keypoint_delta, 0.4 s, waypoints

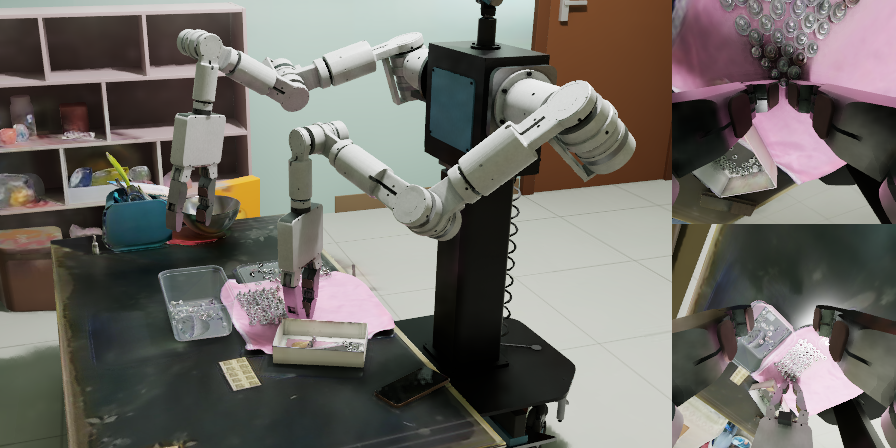R -377 692 1901, -16 98 -11, 51 17 84, 101. L -83 883 1739, -1 100 0, 46 0 89, 25. Camera 887, 0 34 94, 100 0 0

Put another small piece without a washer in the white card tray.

L499501500496500492505500509
